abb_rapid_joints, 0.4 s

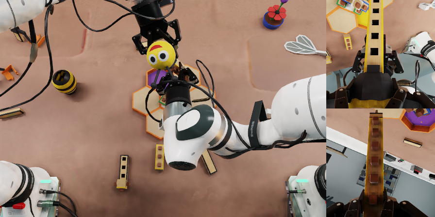R joints 64 11 14 -127 -91 108 -68, 345 -13 279, 95 2 -30, -14 91 -39, 32. L joints -23 22 -19 -86 -38 87 -34, 328 18 360, -68 -36 -64, 12 -92 38, 63. Camera -89 19 1042, 36 1 -93, 0 -100 -2
T_ROB_R: MoveAbsJ [63.6,10.5,13.8,-126.7,-90.6,108.2,-68.4], vmax, fine, tool0;
T_ROB_R: g_MoveTo 32.4;
T_ROB_L: MoveAbsJ [-23.4,22.4,-19.2,-86.5,-37.5,87.2,-34.4], vmax, fine, tool0;
T_ROB_L: g_MoveTo 63.0;

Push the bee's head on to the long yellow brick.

T_ROB_R: MoveAbsJ [64.4,9.3,14.1,-125.3,-90.9,107.6,-69.6], vmax, fine, tool0;
T_ROB_R: g_MoveTo 0.0;
T_ROB_L: MoveAbsJ [-23.4,25.9,-19.0,-85.8,-37.9,88.2,-33.6], vmax, fine, tool0;
T_ROB_L: g_MoveTo 23.3;
